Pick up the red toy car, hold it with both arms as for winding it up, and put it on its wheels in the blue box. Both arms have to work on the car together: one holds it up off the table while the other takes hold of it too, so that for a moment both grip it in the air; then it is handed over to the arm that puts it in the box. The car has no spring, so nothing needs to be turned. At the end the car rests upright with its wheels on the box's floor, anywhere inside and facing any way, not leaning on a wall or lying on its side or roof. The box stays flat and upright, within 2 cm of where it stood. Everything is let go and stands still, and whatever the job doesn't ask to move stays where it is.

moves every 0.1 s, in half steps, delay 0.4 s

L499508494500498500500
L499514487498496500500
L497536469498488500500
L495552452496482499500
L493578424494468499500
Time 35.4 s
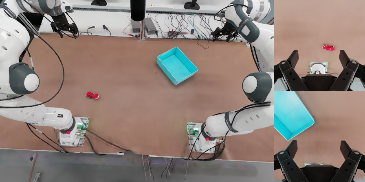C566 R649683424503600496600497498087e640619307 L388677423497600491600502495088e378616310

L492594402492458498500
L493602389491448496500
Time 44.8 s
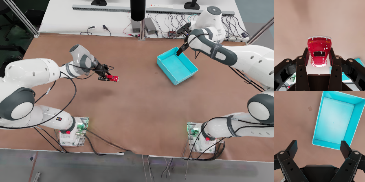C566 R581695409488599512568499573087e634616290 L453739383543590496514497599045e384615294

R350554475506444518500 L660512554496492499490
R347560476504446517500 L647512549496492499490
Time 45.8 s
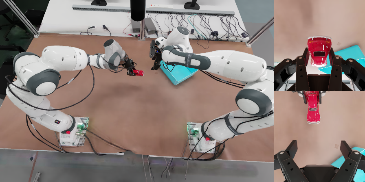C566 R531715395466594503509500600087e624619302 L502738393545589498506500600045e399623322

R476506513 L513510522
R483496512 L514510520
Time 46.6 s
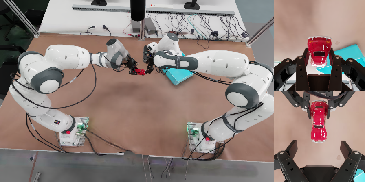C566 R521726395464593501505501600087e618623310 L505738396544590498505500600045e401625325

R495502503 L495494495
L495496495
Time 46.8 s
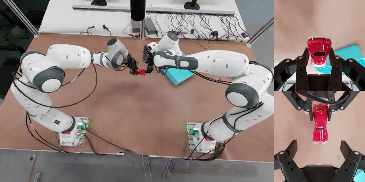C566 R521725395464593501505501600087e618623310 L506740397544590498505500600045e401626326

L495496495
L495496495
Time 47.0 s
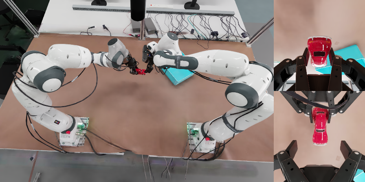C566 R520725396464593502505500600087e618623310 L506740397544590498505500600045e402626326

L495496497
L493496496
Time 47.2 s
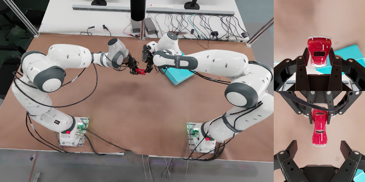C566 R519725396463593502504500600087e618623311 L506739397544590498505500600045e402626326

L493496496
L493498494
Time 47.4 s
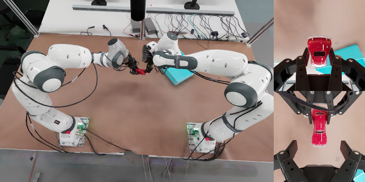C566 R519725396463593502504500600087e617623311 L506739397544590498505500600045e402626326

L493500494
L493502494
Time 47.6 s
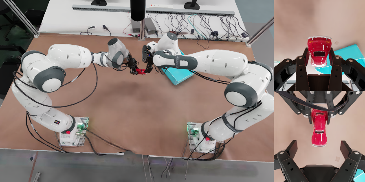C566 R519725396463593502504500600087e617623311 L506739397544590498505500600045e401626326

L495502497
hold
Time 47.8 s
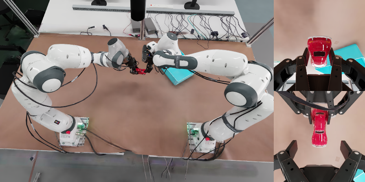C566 R519725396463593502504500600087e617623311 L506739397544590498505500600045e401626326

hold
hold
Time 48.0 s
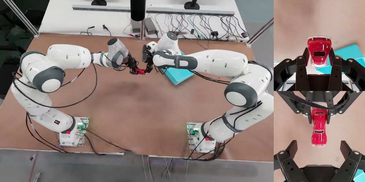C566 R519725396463593502504500600087e617623311 L506739397544590498505500600045e401626326

hold
R496510499
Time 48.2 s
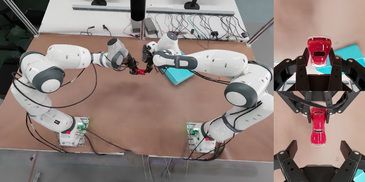C566 R519725396463593502504500600087e617623311 L506739397544590498505500600045e401626325

R492522498
R486540499
R484554500500500502500
R483560502
R487554501
R489546502
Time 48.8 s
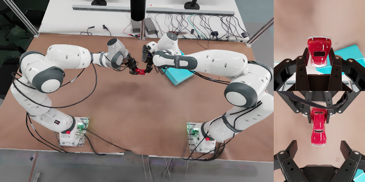C566 R519725396463593502504500600087e617623311 L505739397544590498505500600045e401626325

R490534500
R490528500
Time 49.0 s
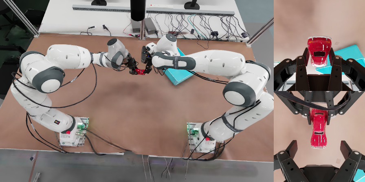C566 R517728396463593502504500600087e616624313 L505739397544590498505500600045e401626325

R490524500
R492524500
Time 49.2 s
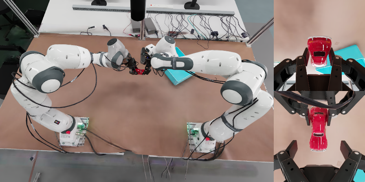C566 R516732396462593501504500600087e615625315 L505739397544590498505500600045e401626325

R492524500
R491524502
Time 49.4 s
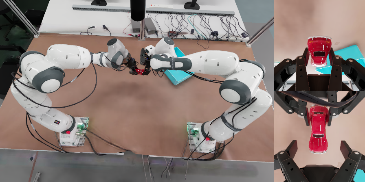C566 R516734396462593501504500600087e614626316 L505739397544590498505500600045e401626325

R493520503
R493516503
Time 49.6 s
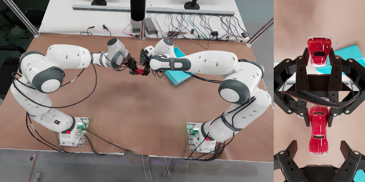C566 R515736396462593501504500600087e614626316 L505739397544590498505500600045e401626325

R495512503
R495508503
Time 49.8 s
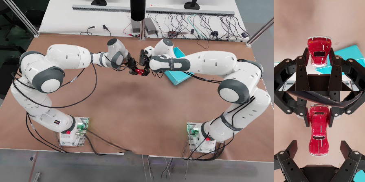C566 R515737396462593501504500600087e613627317 L505739397544590498504500600045e401626325

R496508501
R496508501
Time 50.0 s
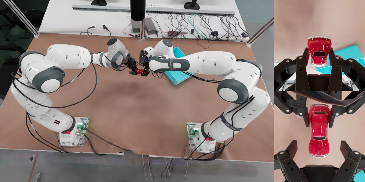C566 R515738396462593501504500600087e613627317 L505739397544590498504500600045e401626325

R496508501502500500460
R498506501502500500460
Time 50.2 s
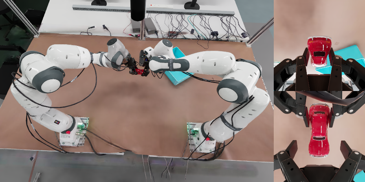C566 R515738396462593501504501600087e613627317 L505739397544590498504500600045e401626325

R500504502500500500460
R502502500500500500460
R502498500500500500460
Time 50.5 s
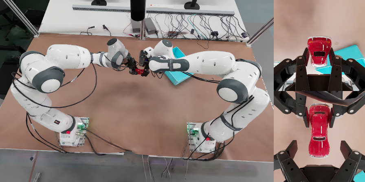C566 R514738396462593501504500600087e613627317 L505739397544590498504500600045e401626325

R501498502500500500460
R501498502500500500460
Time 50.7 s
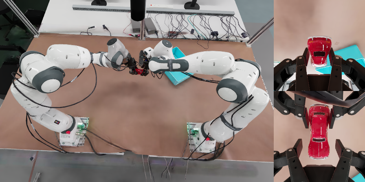C566 R514739396462592502505500600062e612628318 L505739397544590498504500600045e401626325

R501498502500500500460
hold
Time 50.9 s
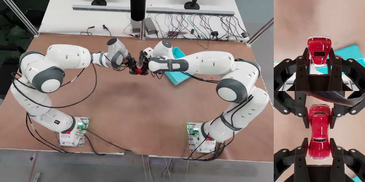C566 R514739396462592502505500600047e612628318 L505739397544590498504500600045e401626325

hold
hold
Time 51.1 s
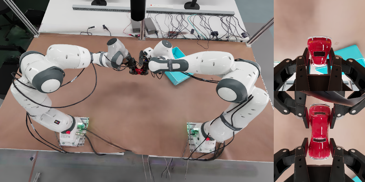C566 R514739396462592502505500600046e612628318 L505739397544590498504500600045e401626325

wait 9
L502502499500500500540
L503502497500500500540
L503502497500500500540
L500502500500500500536
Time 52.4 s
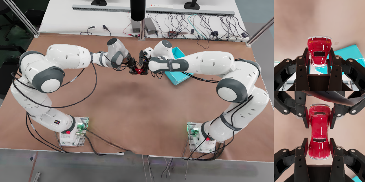C566 R514739396462592502504500600046e612628318 L505739397544590498504500600045e401626325

R499500494 L494504507500498500524
R496502491 L491504510500498502511
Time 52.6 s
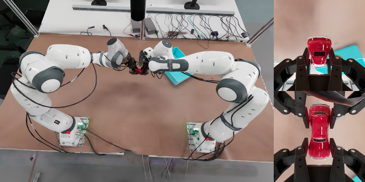C566 R514739396462592502505500600046e612628318 L505739397544590498504500600049e401626325

R496502491 L492504508
R498502491 L494504507
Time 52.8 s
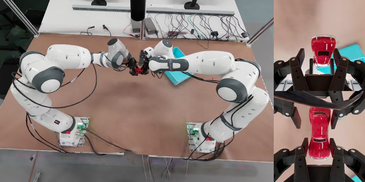C566 R514739397462592502505500600046e613628318 L506738396544590497505500600071e401626325

R497502493 L497504503
R499502496
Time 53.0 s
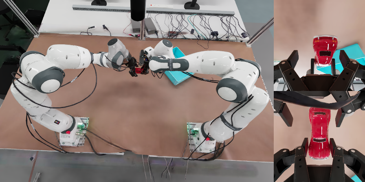C566 R514739397462592502505500600046e613628318 L506738396544590497505500600088e401626325

hold
hold
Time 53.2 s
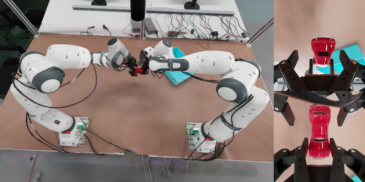C566 R514739397462592502505500600046e613628318 L506738396544590498505500600088e401626325

hold
L498494501
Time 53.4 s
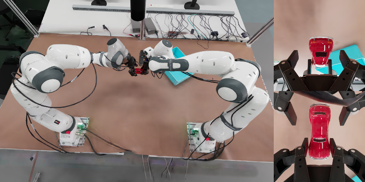C566 R514739397462592502504500600046e613628318 L505739397544590498504500600088e401626325

L493484503
R513500499 L479460503
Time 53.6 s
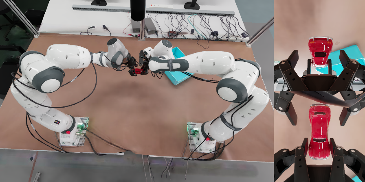C566 R514739396462592502504500600046e613628318 L505739397544590497504501600088e401626325

R523498499 L465438502
R553494500 L440414502
R582490503 L418398499
R625482511500510500490 L400398497
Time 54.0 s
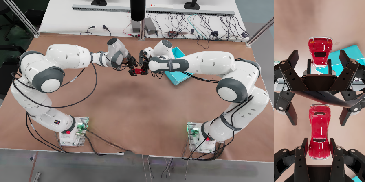C566 R514739396462592501504500600046e613628318 L505738397544590497504501600088e401626325

R658476519500518498490 L387406492
R677474525502526499490 L382424486
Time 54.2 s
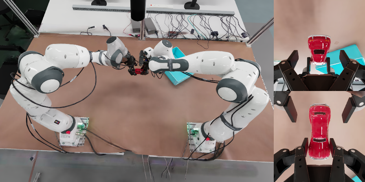C566 R514739396462592501504500600046e613628318 L504735398544590497505501600088e400625324

R682476529502530499490 L382438484
R677482534502536500490 L393452485
